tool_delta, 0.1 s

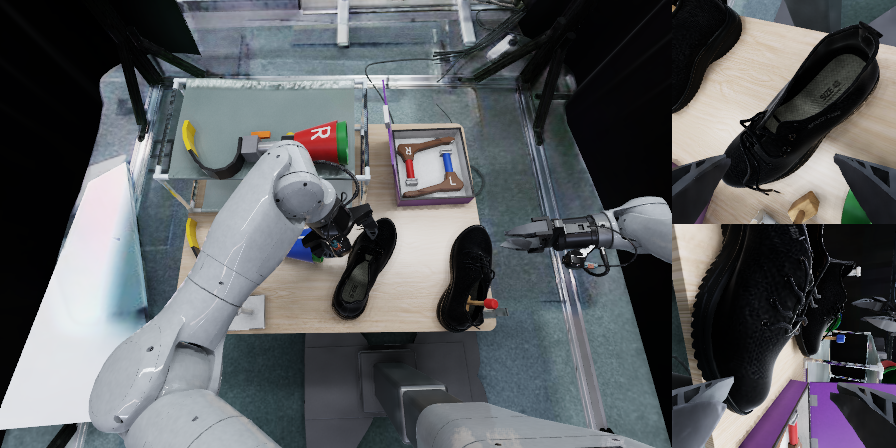R 403 696 203, -91 41 0, -41 -91 8, 78. L 37 645 172, 41 90 -18, -87 32 -39, 77. Camera 792, 0 95 32, 100 0 0

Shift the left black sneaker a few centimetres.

R499507492500500500501 L506496502493498511501
